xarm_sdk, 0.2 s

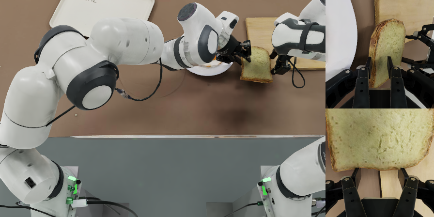R 411 -384 35, 1 17 -99, 100 -7 0, 63. L 417 -275 58, -2 -66 -75, -3 -75 66, 31. Camera -211 16 1063, 40 1 -92, 0 -100 -1
right.set_servo_cartesian([411.3, -384.1, 34.8, -179.8, -9.7, 85.8])
right.set_gripper_position(609)
left.set_servo_cartesian([417.1, -275.0, 57.8, 138.5, -0.1, -1.9])
left.set_gripper_position(298)

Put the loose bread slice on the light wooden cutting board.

right.set_servo_cartesian([410.1, -384.5, 35.5, -179.9, -9.8, 85.7])
right.set_gripper_position(614)
left.set_servo_cartesian([415.4, -275.4, 57.7, 138.4, 0.1, -1.9])
left.set_gripper_position(292)
